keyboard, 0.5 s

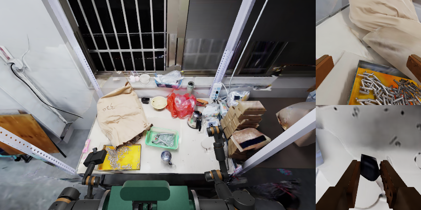R 460 1112 513, 22 97 8, 2 8 -100, 18. L -485 1078 469, -1 38 93, 96 -27 12, 72. Camera 1179, -2 76 64, 100 3 0

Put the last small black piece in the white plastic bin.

R> d1 r6 w128 i3 q6 j11 x18
